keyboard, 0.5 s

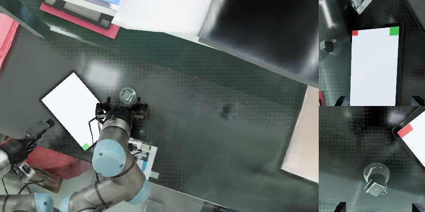R -114 1027 62, 2 86 51, -100 1 2, 88. L -350 1031 -30, 46 77 45, -55 64 -54, 88. Camera 1129, 0 100 4, 100 0 0

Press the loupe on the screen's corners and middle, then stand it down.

esc
